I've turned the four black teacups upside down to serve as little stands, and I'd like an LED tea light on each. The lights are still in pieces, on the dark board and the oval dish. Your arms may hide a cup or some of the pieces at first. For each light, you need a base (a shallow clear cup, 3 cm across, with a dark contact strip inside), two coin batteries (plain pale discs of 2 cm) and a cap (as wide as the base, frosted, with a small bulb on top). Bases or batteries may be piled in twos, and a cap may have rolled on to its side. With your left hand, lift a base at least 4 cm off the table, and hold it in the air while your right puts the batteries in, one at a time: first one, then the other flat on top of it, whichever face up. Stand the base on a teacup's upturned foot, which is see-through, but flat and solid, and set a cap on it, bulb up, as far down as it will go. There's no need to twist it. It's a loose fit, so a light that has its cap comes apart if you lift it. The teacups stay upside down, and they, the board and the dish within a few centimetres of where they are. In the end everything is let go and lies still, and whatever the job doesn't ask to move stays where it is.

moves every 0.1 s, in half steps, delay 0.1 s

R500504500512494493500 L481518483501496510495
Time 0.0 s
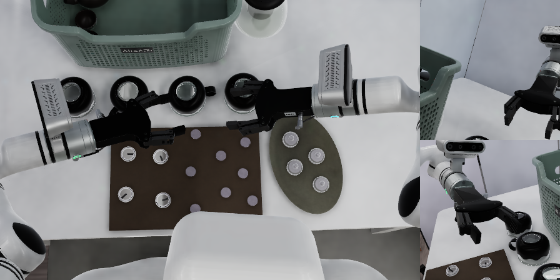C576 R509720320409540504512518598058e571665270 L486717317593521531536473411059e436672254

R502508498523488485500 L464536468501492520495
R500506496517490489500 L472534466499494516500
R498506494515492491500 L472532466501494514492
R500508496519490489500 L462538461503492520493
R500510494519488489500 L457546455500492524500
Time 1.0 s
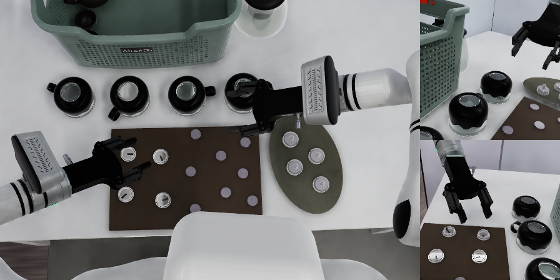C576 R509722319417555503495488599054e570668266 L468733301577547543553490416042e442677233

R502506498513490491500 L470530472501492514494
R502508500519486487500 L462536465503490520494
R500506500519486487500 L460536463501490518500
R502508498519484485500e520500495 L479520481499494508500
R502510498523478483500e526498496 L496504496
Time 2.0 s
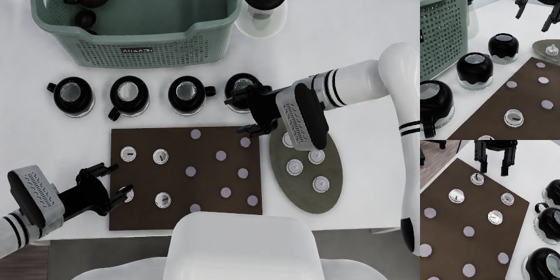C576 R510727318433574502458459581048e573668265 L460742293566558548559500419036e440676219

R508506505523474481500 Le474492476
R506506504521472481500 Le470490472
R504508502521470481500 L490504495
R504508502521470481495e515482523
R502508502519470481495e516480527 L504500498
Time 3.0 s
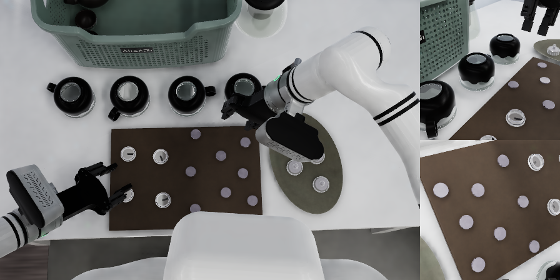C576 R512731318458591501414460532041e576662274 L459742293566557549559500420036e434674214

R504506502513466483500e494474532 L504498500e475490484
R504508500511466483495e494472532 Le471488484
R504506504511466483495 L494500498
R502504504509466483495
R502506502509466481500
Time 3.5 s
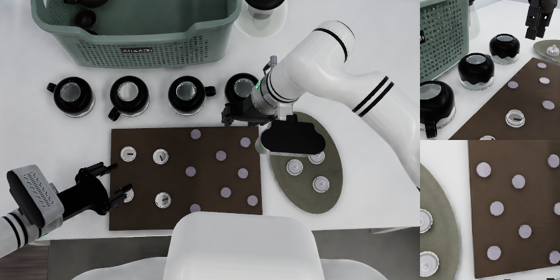C576 R513734318475597501403475496037e572656281 L460742293566557549559500420036e431672213

R500508500507464482500
R498508498505464482500 Le477490490
R500506498503466482500 Le475488490
R498506500503464482500e462470524 L496502500
R498506500501464482495e463470522
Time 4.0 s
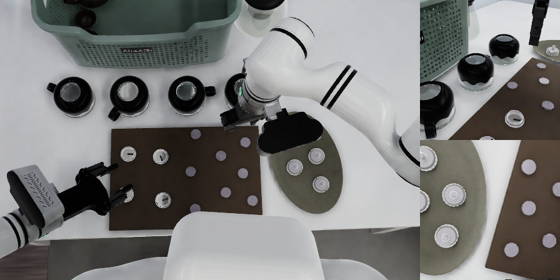C576 R515736317492600500407492465035e564651286 L460741293566557549559500419036e428671211

R496502502501466484495
R494502500503480492500
R494500498
hold
hold
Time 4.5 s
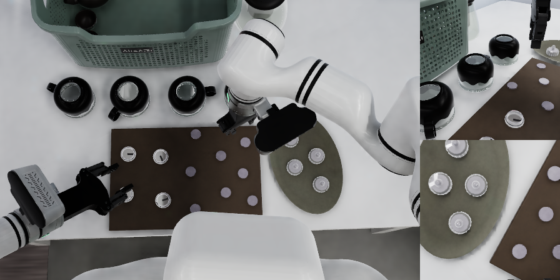C576 R514737317500600500415500448031e558647289 L460742293566557549559500419036e428671212

hold
hold
L523504518
L542508531
L542502529
L532502524
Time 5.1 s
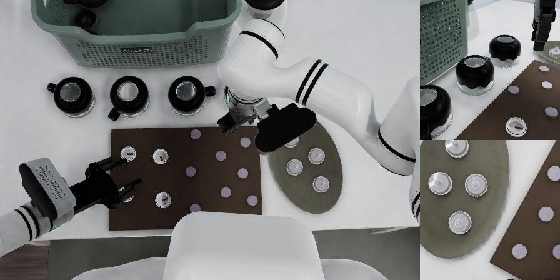C576 R514737317500600500415500448031e558647289 L464743297566558548560499420036e429672213

L530504524e493500508
L531502522e488498507
L517500517
L513500515
L515500511
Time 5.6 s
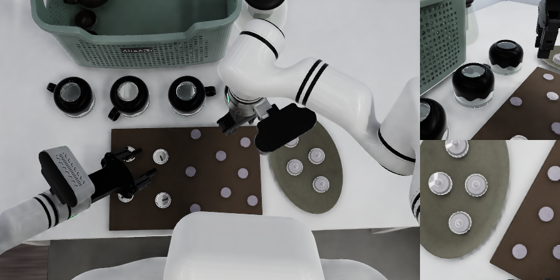C576 R514737317500600500415500448031e558647289 L470744301566558548560499420036e429672215

L515500509
L513500509e484496503
L513500509e480494505
L505502508
L505502508
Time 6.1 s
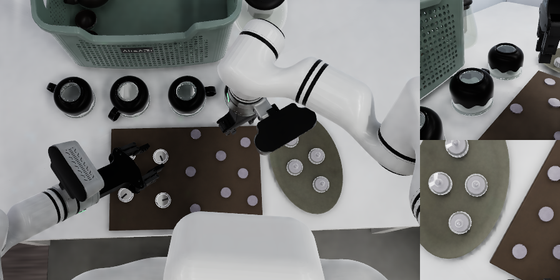C576 R514737317500600500415500448031e558647289 L474744304566557548559500420036e428672217

L504500504
L504500500
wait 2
L510510505
L513522509
L515520509
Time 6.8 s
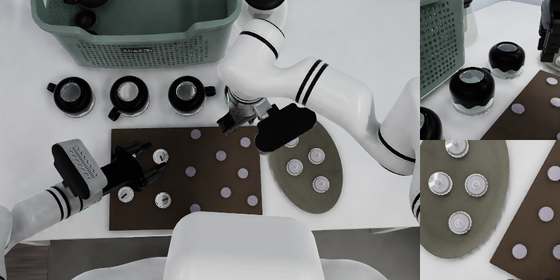C576 R514737317500600500415500448031e558647289 L474745304566557548559500420036e428673218

L511514511
L507510509e489498511
L506508506e483496509
L498506504500500502481
L498502502500500502481
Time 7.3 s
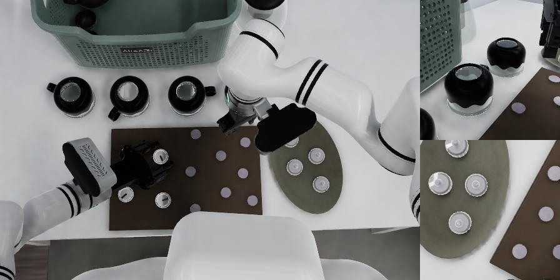C576 R514737317500600500415500448031e558647289 L478749306566557548559500419036e428673221

L500498502502500500488
L498498500502500500494
L498500500500500500494
L500500500500500500494
L504476500500500500504
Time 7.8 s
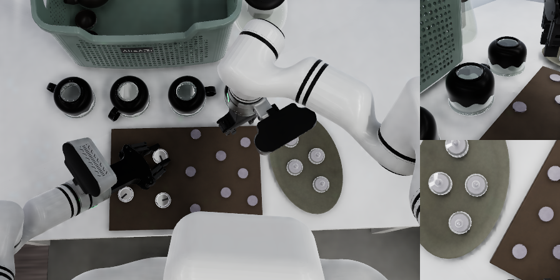C576 R514737317500600500415500448031e558647289 L477750306566557549559500420023e427673221

L506454496
L533444482502512502500
L556444468502522502500
L542466477502516502500
L509492493
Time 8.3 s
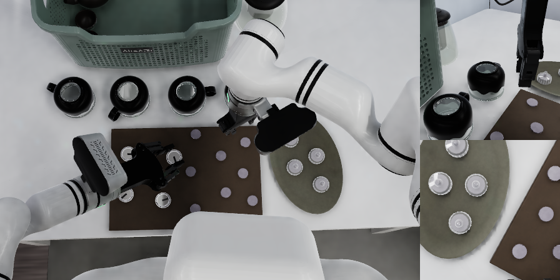C576 R514737317500600500415500448031e558647289 L486738303570557543553500415023e424671217

L496502498
hold
hold
hold
R502504498
R502510496
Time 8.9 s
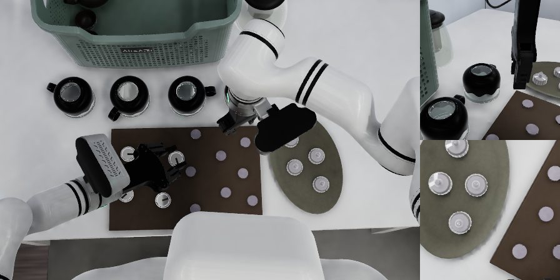C576 R514737317500600500415500448031e558647289 L486737302570558543552500415023e424671217

R504512494
R503512492
R502512494
R502512494e504494504
R502512494e504492506
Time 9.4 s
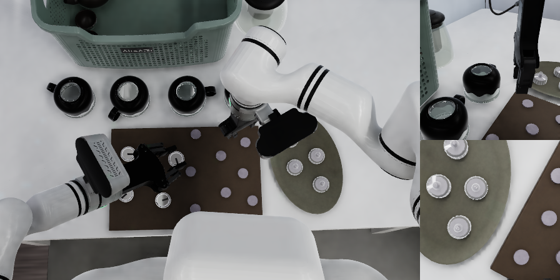C576 R515739316500600501415500448031e558648288 L486737302570558543552500415023e424671217

R502508498
R500508498
R502510496
R502512494
R504514494
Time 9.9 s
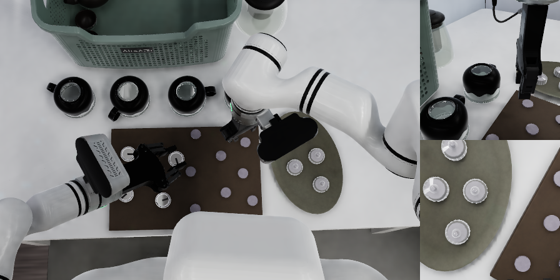C576 R516743315500600501415500448031e559648288 L486737302570558543552500415023e424671217

R504514496
R504514496e500494504
R502514496e500492506
R500508500
R502508500
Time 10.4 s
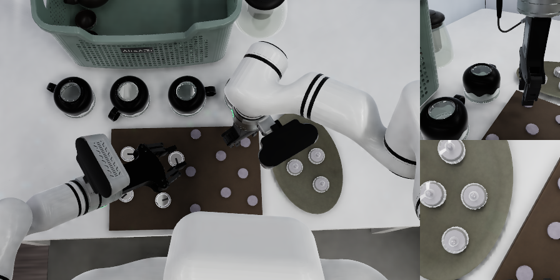C576 R516746314500600500415500448031e560648288 L486737302570558543552500414023e424671217

R502512496
R504514496
R504514496
R504512496
R502512494
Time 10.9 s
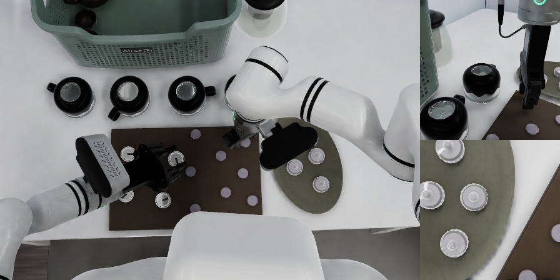C576 R517749313500600501415500448031e560649288 L486737302570558543552500414023e424671217

R502512496e498494504
R502510498e498492506
R500502504
R500502504
R500504502
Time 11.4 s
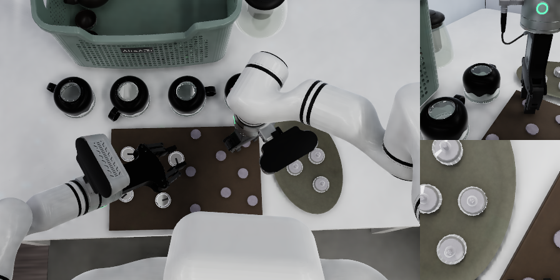C576 R517751313500600500415500448031e560649288 L486737302570558543552500414023e424671217

R500504500
R498504500
R500500500
hold
hold
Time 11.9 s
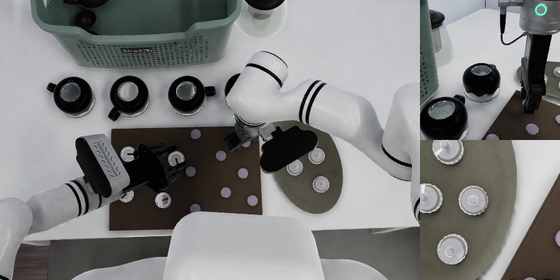C576 R517751313500600500415500448029e559649288 L486737302570558543552500414023e424671217

hold
R500502500
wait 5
R500504500500500500492
R500506500500500500492
R502506502500500500485
R506504504500500498490
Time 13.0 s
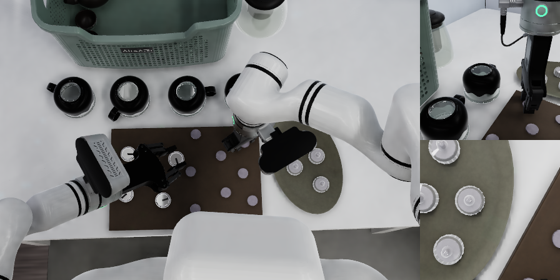C576 R516752312499600500415499448021e559649287 L486737302570558543552500414023e424671217

R508500503500500498494
R506500502502500498494
R506500502502500498494
R500478500500500500504
R494456500
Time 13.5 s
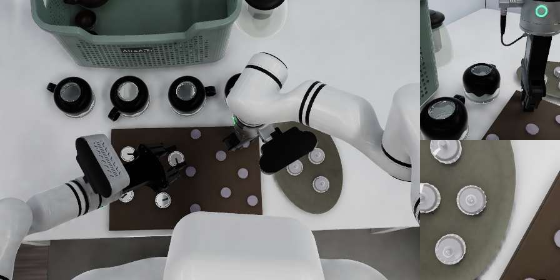C576 R517752313500600501415500448019e559649287 L486737302570558543552500414023e424671217

R460444495493500510500
R429442489489500517500
R411442486487500521500
R409444484486498523500
R421464479491498517500
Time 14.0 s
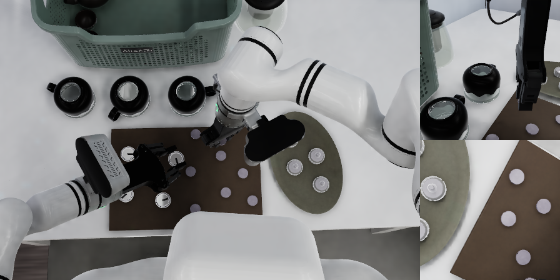C576 R503738310487599493415485449019e558644290 L486737302570558543552500414023e424671217

R441484478493500510500
R467494486
R473500486e480488503
R473506484e478490501
R469504486
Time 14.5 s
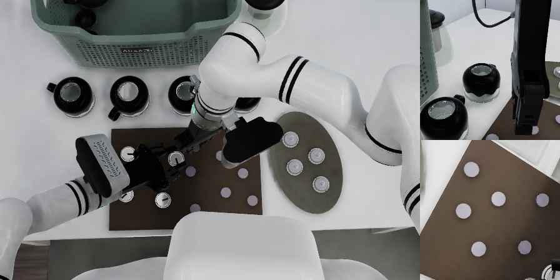C576 R492735306481598489416478450019e552643291 L486737302570558543552500414023e424671217

R475506486
R485504489
R487502491
R488502493
R486500493
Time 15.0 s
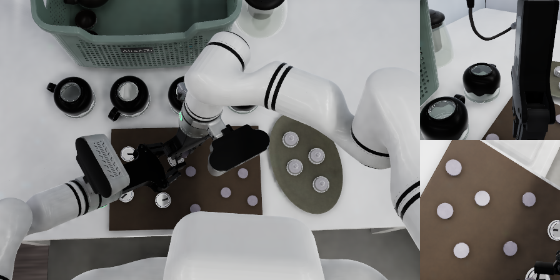C576 R487736304481597488416477450019e548642290 L486737302570558543552501414023e424671217

R488500495e488486503
R486500493e488484505
R486498497
R492498499
R496500498
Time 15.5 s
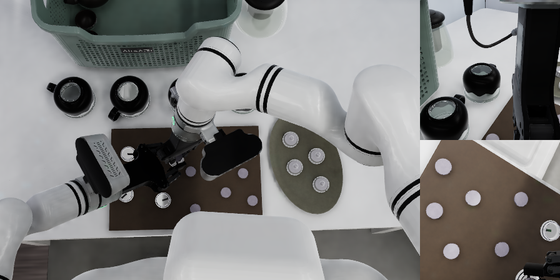C576 R485736302481597488416478450019e546641290 L486737302570558543552501414023e424671217

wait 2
R496500498
R494500496
R496498498500500500514
R498498500500500500507
hold
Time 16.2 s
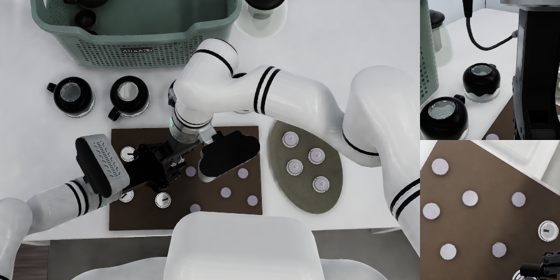C576 R484736302481597488416477450021e546641290 L486737302570558543552500414023e424671217

hold
hold
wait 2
R515482509
R533462518
R542468525
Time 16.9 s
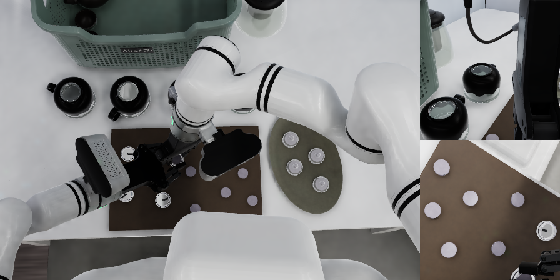C576 R485734302480597488417477449026e547640291 L486737302570558543552500414023e424671217

R542482525502500498500
R545518513507500490500
R552546505509500483500
R536542500507500486500e496504498
R532544498507500486505
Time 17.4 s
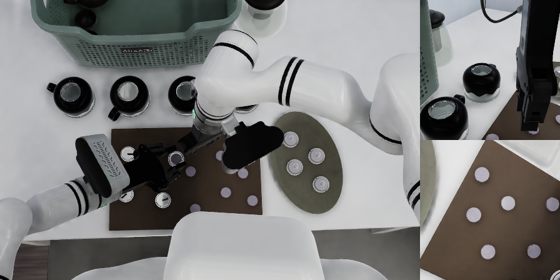C576 R496736306488599493416486448026e553639293 L486737302570558543552500414023e424671217

R538552502511500485505
R530542498509498487500
R524538496505498490500
R524540500507500490500
R518538497504500494500
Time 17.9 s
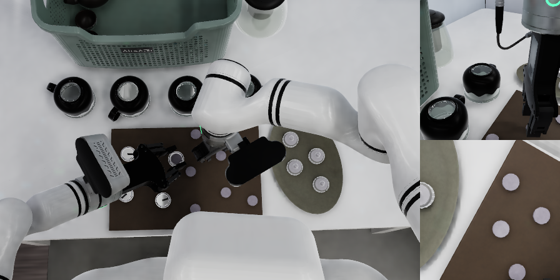C576 R503746306499600500415499448030e550642291 L486737302570558543552500414023e424671217

R506530496
R504522500500500500492
R502514498500500500492
R502508498500500498485e494494502
R504504498500500498489e496492504
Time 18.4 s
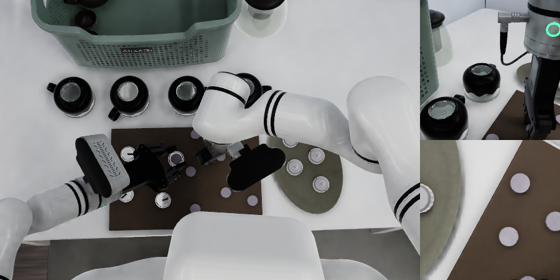C576 R504752306500600501415500448021e549644289 L486737302570558543552500414023e424671217

R506502500500500498494
R508502503500500498494
R508502503500500498494
R506476502500500500504
R504452502
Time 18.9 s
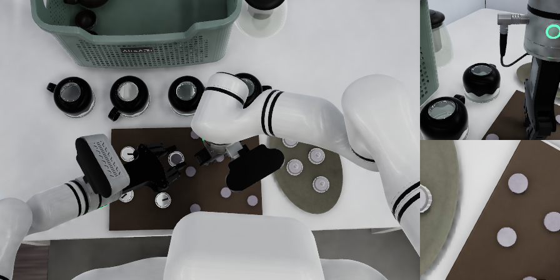C576 R504751305500600501415500448019e549643289 L486737302570558543552500414023e424671217

R491438509491500513500
R481436511484500527500
R479440515482502531500
R471446514480502531500
R465472508484504523500
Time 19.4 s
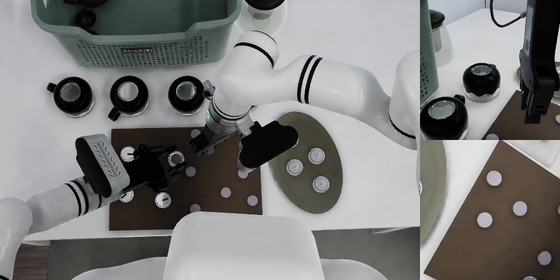C576 R499737306484598491417481447019e558638294 L486737302570558543552500414023e424671217

R466496498489504515500
R463508482493500508500
R467512480
R471510480
R481510487
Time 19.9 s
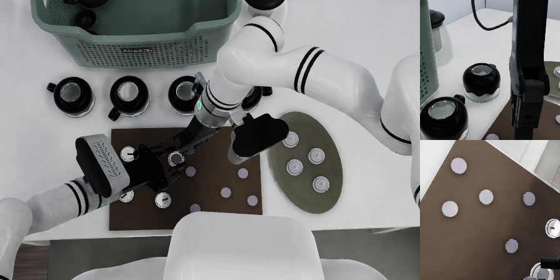C576 R489734305471594483420466451019e556640293 L486737302570558543552500414023e424671217

R490508493
R492506493
R490504493
R490502493
R490504495
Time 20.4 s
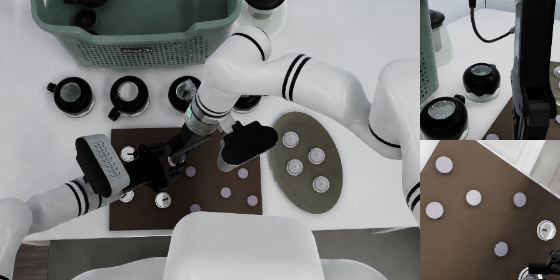C576 R486736303471594483420466450019e553640292 L486737302570558543552500414023e424671217

R492504495
R490504493
R494502496
hold
hold
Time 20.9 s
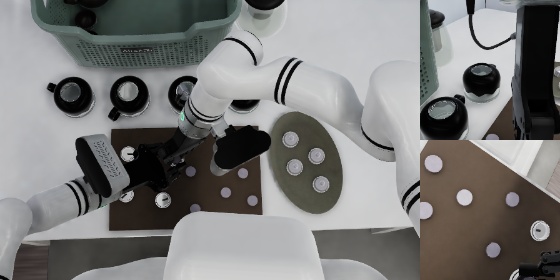C576 R483736301471594483420466451019e551641291 L486737302570558543552500414023e424671217

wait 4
R502500500
R504500500
R504500500500500500514
R504502500498502500507
hold
hold
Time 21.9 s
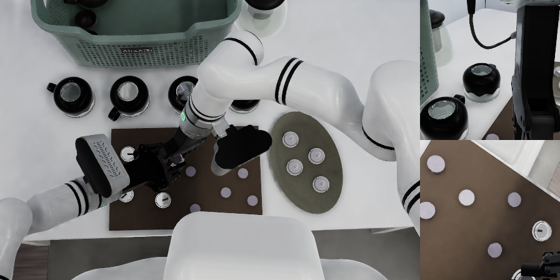C576 R484736302471594483420467450027e552640292 L486737302570558543552500414023e424671217

hold
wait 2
R515482511
R533462520
R540454527502500498500 L500498528498490500500
R537458520 L502496554498478502500e503504514
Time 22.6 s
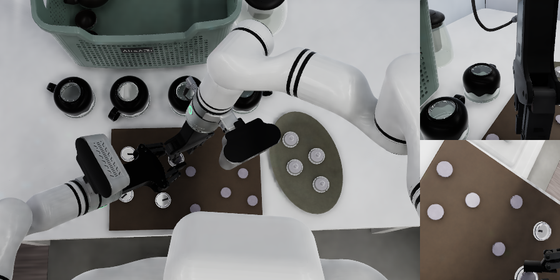C576 R488731303471594482420466450026e555638293 L486738303569558543553500415023e424671217

R528452496509502491500 L508492567502476502500e509506517
R526446476513502485500 L506492563502478502500
R520450473515496485500 L504492554502480502500
R524492476515498483504 L509490553502482502500
R522530463515498483500 L506494557502480500500e519510519
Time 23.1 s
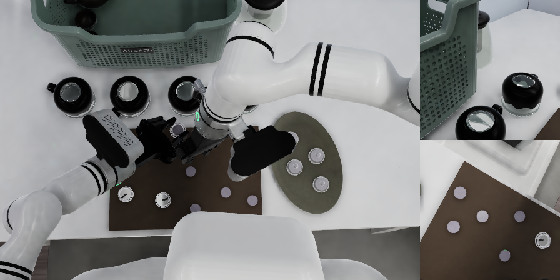C576 R494721299481598490416478450026e560631297 L486737317558560555569499428023e428673220

R519542455513498485500 L506490557504480500500e517508521
R510548465513496487500 L505496546504482500500
R505550480513496487500 L507496541504486500500
R501544484509498489500 L504498532502488498500
R501536488507498490500 L504496526502490498500e499502516
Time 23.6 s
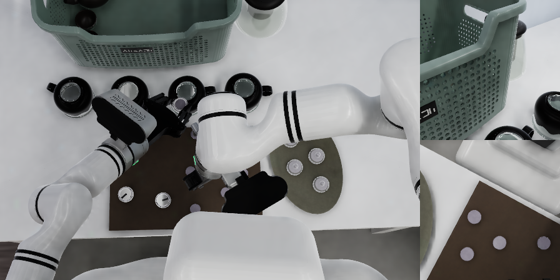C576 R499732291495600500414496448029e554633295 L487735329548558565580500440023e435676224

R501524492506498494500 L503498518500494498500e485498515
R498510498 L499504516502498502500
L499510516
L503508512e485498517
L503506510e477496519
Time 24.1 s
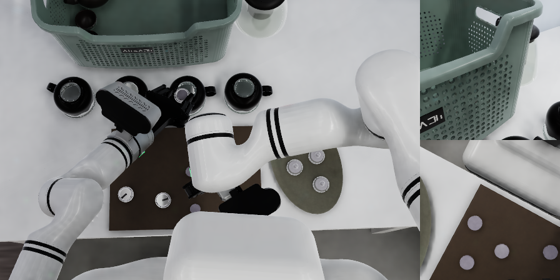C576 R499737289499600503415500448029e550636293 L488736334546557568583499444023e435676227

L498512506
L498512504
L500512504
L502510506
Re496490504 L502512504e483496517
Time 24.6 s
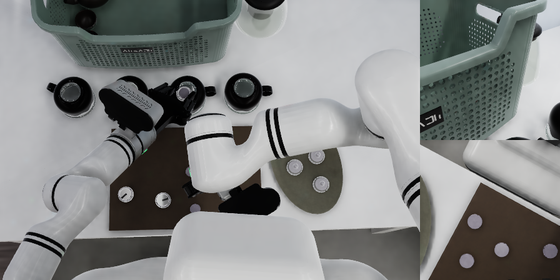C576 R499737289498600504415500448029e550635293 L489738335546557568583499444023e433676230

Re496490504 L502506502e483496513
L494504502
L494504500
L496504498
L498504498
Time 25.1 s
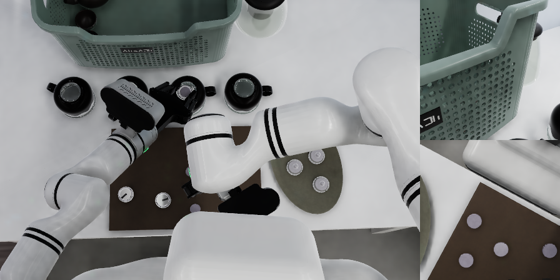C576 R499736289498600504415501448029e549634294 L489739336546557568583500444023e430675233

L498504498
L498504498
L498504498
L498504498
L498504498
R528500494 L498502498500500502514
R555500486 L498500498
R573502487 L500498500500498500511
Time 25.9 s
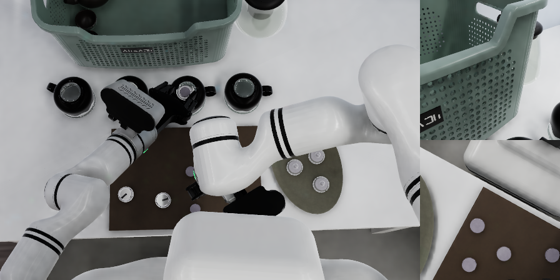C576 R503736288498600504415500447029e552634294 L488739336545557568583501444031e430675232

R573500489 L504498498
R569500488e572518497 L506498498e488496507
R567500488500502500505e575524491 L503488492e484496499
R571504485498502500505 L499474488
R569502487 L497470488
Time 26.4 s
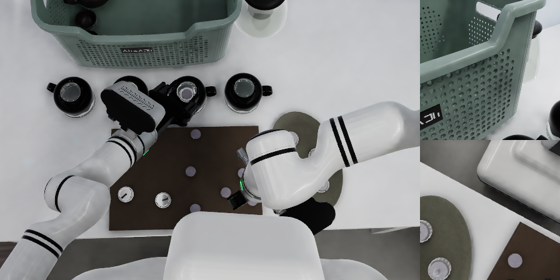C576 R520736284498600503415500447032e569636295 L489738334545558568583500444037e430675232

R569500488 L519472481498508504500
R571500487e580518471 L540476473493518510500
R569502487e581524463 L550474473493518510500
R543504489 L556480472493520512500
R514502497 L562488468491524511500e491496548
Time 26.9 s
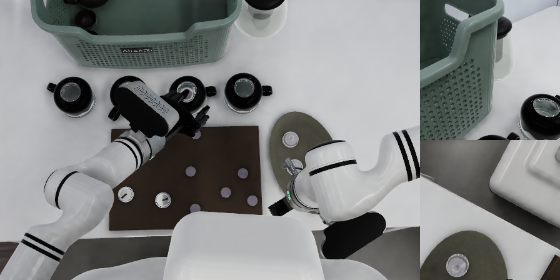C576 R536736280498600503415500448033e586638290 L495734327548565559576503435037e431675231

L556490474493522508500e480492553
Re509518487 L550494475497524510500
Re509522485 L558498468493526510500
R500502494 L556496472494522506500
L554500475496520504500e496486558
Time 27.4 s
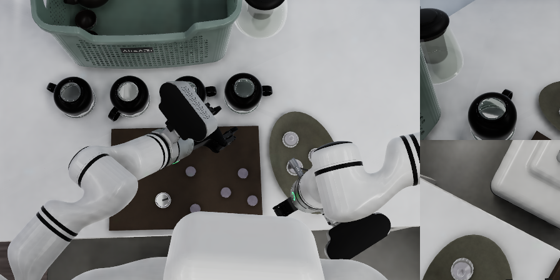C576 R537737280498600503415500448033e588640288 L507734319552573544561504421037e430674241

L550506473496520506500e494482562
L541504481498520506500
Re507516488 L531502486498514502500
Re507518486 L527502490498510502500
L525504490498510500500e500486534
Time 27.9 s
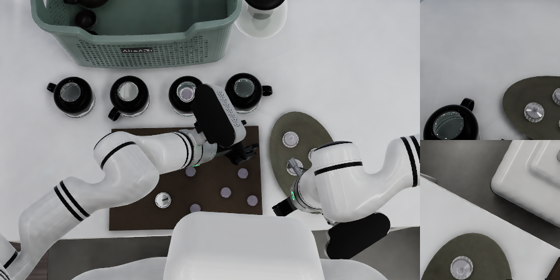C576 R537736281498600503415500448033e589641287 L518736312555577531546502411037e431671253

L525502492498508500500e498484536
L514502499500504500500
L514500499500504500500
L512502497500504500500
L514500497500504500500e498486524
